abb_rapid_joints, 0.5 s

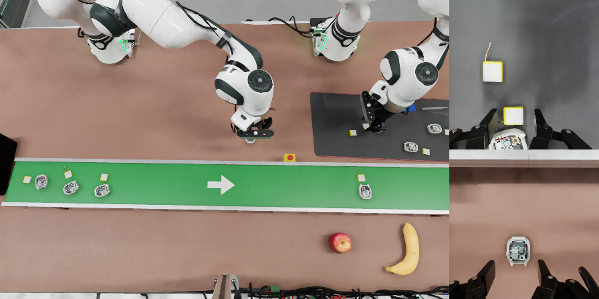R joints 50 55 8 -63 -7 119 58, 433 113 76, -1 0 -100, 1 -100 0, 58. L joints 14 8 -3 -157 3 165 96, 383 604 25, -1 0 -100, -100 -6 1, 50. Camera 859 22 1055, -33 -1 -94, 0 100 -2
T_ROB_R: MoveAbsJ [49.7,55.4,8.3,-62.8,-7.1,118.6,58.2], vmax, fine, tool0;
T_ROB_R: g_MoveTo 58.3;
T_ROB_L: MoveAbsJ [14.0,7.7,-2.8,-156.9,2.8,164.8,95.7], vmax, fine, tool0;
T_ROB_L: g_MoveTo 49.7;

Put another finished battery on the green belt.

T_ROB_R: g_MoveTo 58.6;
T_ROB_L: MoveAbsJ [13.9,9.7,-2.4,-155.9,3.1,165.9,95.5], vmax, fine, tool0;
T_ROB_L: g_MoveTo 49.1;
